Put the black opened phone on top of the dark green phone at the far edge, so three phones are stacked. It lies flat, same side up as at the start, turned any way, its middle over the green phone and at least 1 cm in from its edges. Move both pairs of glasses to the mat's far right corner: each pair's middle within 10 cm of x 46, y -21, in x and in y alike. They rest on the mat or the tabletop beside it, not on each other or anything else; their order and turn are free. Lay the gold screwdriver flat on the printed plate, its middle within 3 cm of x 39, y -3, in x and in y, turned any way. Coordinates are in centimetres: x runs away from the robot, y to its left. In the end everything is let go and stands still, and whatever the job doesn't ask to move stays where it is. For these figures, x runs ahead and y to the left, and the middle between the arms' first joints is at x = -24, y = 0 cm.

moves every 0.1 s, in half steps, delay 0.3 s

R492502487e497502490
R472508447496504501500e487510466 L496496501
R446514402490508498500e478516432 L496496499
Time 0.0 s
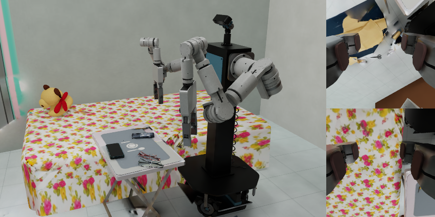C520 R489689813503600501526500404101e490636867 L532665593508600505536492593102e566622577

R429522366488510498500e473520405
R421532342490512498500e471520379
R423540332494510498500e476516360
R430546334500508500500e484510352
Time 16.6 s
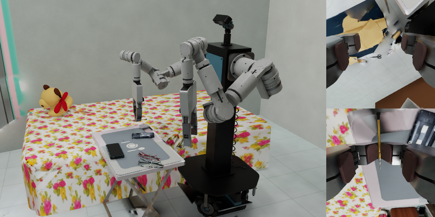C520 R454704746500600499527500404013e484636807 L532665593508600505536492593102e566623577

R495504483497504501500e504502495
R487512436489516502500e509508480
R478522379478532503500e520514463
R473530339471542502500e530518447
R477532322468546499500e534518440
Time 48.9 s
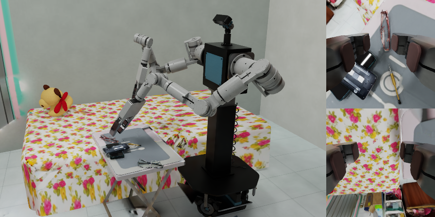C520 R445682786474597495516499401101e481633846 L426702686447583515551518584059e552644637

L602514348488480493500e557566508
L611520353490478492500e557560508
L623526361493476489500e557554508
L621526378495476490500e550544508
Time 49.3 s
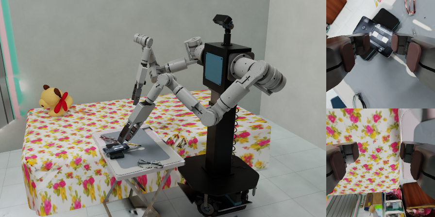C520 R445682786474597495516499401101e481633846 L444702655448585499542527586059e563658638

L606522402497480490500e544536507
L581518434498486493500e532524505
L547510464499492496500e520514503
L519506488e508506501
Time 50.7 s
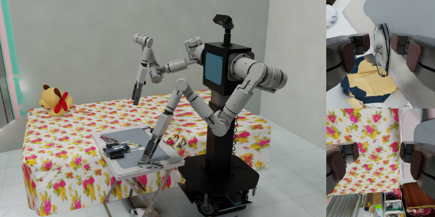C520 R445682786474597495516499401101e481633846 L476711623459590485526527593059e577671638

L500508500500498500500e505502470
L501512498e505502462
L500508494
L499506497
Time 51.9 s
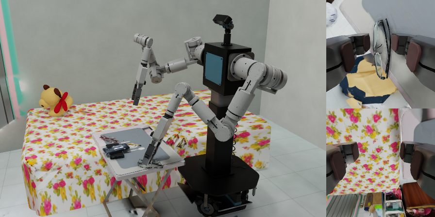C520 R445682786474597495516499401101e481633846 L475714622458590484526528592059e579671625

hold
L500502500
L500504500
L500504500
L500500500
hold
L502500501
L502498501
hold
L500502500500500500491
L500504500500500500491
L500504500500500500505
L500504500500500500493
L500504500500500500495e502500482
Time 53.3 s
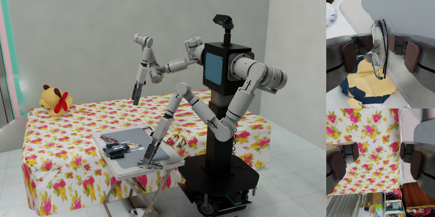C520 R445682786474597495516499401101e481633846 L475715622458590484526528592051e579671625

L500506500500500500494e503498480
L501504496498500499494
L501504498
L500504500500500500493
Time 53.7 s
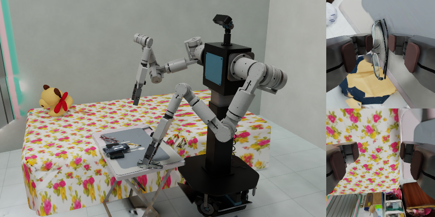C520 R445682786474597495516499401101e481633846 L475715622458589484525528593038e579671623

L502504501500500500485
L501504503500500500492
Le503500486
Le501498485
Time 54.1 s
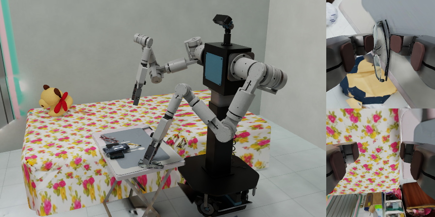C520 R445682786474597495516499401101e481633846 L475716622458589484526529592024e580671622

L499500496
L492500499e500498487
Le500498487
hold
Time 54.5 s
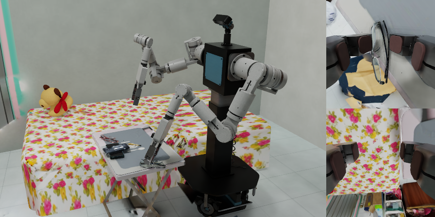C520 R445682786474597495516499401101e481633846 L476717623459590484526528592023e580672622

hold
hold
hold
hold
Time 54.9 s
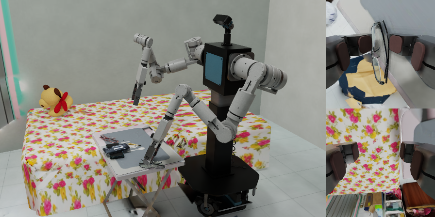C520 R445682786474597495516499401101e481633846 L476716622458589484526529592022e579671621

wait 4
L500492500
L500484500
L500458500
L499436502
L496428501
L496428501
L496456501
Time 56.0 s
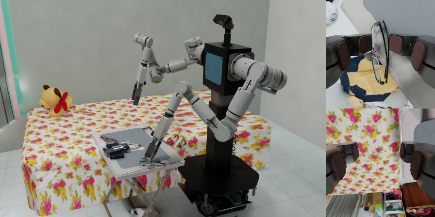C520 R445682786474597495516499401101e481633846 L477709622459590483526529592023e576668621

L495486502
hold
hold
L491498514500504500500e496496501
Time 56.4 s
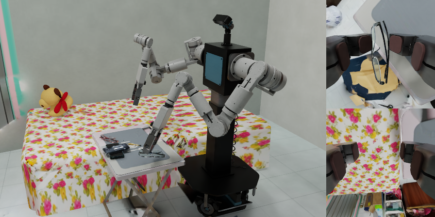C520 R445682786474597495516499401101e481633846 L476699622458589483526529592023e570664622

L463498550499516502500e485488505
L432502601499532502500e473476511
L411504651499544502500e458462515
L405506687499552502500e448450520
L412512707501554503500e447442523
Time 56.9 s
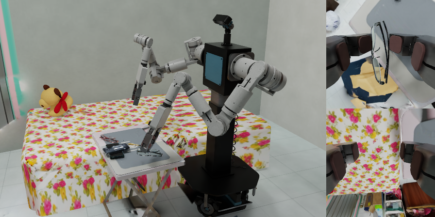C520 R445682786474597495516499401101e481633846 L468700633456589489537529588023e566661623

L428520716502554501500e444434526
L446526708502552501500e444426531
L459530685502546501500e450426531
L465530655502538501500e456424533
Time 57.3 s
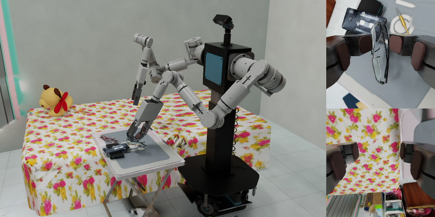C520 R445682786474597495516499401101e481633846 L449704677455589509568528567023e556649628

L469526627502530501500e462426533
L467516592503520503500e470436530
L470512566503514503500e479446524
L472506541501510503500e484458520
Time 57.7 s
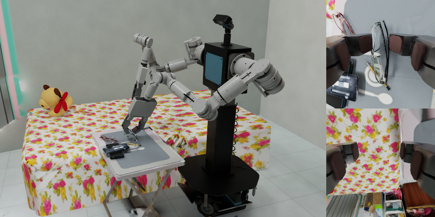C520 R445682786474597495516499401101e481633846 L442710713459588525585527544023e547635634

L481502517e491474514
L494498506e497492503
hold
hold
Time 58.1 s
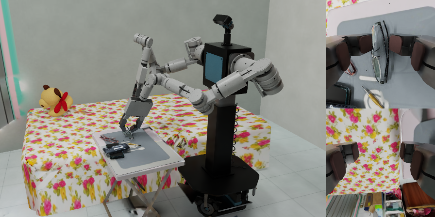C520 R445682786474597495516499401101e481633846 L437712723460587529588528538023e543626638

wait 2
L500506500
L500512500
L500516500e512534513
L500516500e517540519
L504508506503500499522
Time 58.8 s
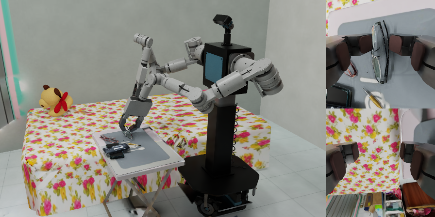C520 R445682786474597495516499401101e481633846 L436712724460587529588528538023e543626640

L503498503500500500522
L500494500500500500522
L500490500500500500515
L501486498500500500505
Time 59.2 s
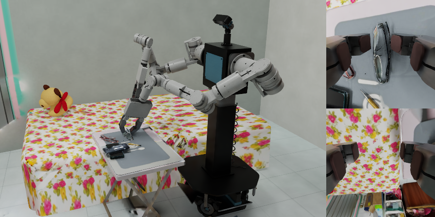C520 R445682786474597495516499401101e481633846 L437714724460587529588528538044e545630642

L500484500
L500468500
L500452500
L497444501
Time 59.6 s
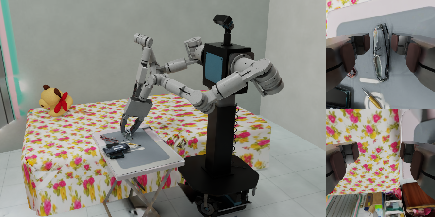C520 R445682786474597495516499401101e481633846 L437712723460587529588528538059e544628642

L498444499
L497468501
L497490501
hold
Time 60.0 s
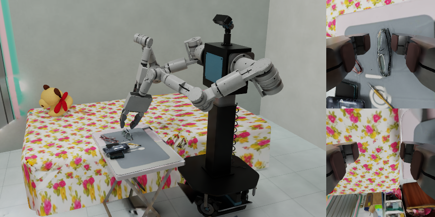C520 R445682786474597495516499401101e481633846 L437702723460587529588528538059e543625641

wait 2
L505500493501498498500e500502494
L516502474503494492500e502504484
L529504449503488486500e502506471
L541504421505480481500e502508458
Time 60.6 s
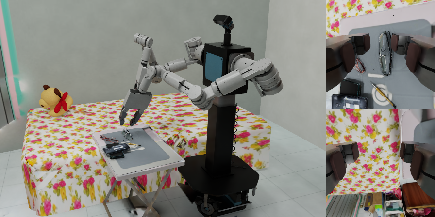C520 R445682786474597495516499401101e481633846 L437700723460587529588528538059e542623639

L557498402507476475500e505508444
L572492384506474470500e507506434
L583484371505474468500e509506429
L591470361505472470500e513506422
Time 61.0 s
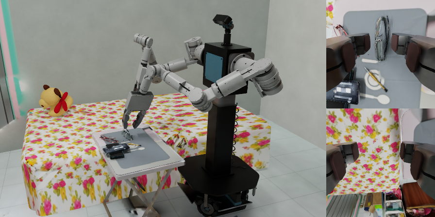C520 R445682786474597495516499401101e481633846 L447701708470591527585513551059e543624631

L604456348505470470500e521506414
L612448345502472471500e525502413
L616440333499474472500e528498410
L621436329497476478500e534496412
